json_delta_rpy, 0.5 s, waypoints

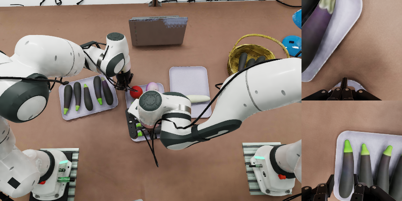R 149 49 108, -4 2 -100, 97 22 -4, 39. L 383 177 28, -24 2 -97, 77 -60 -21, 0. Camera -28 45 1025, 32 0 -95, -2 -100 0

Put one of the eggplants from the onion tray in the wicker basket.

{"right": {"position": {"x": -1.6, "y": 18.0, "z": -2.0}, "rotation": {"roll": -0.2, "pitch": -2.2, "yaw": -1.6}}, "left": {"position": {"x": 0.0, "y": -1.7, "z": -6.8}, "rotation": {"roll": -0.1, "pitch": 0.1, "yaw": -0.4}}}
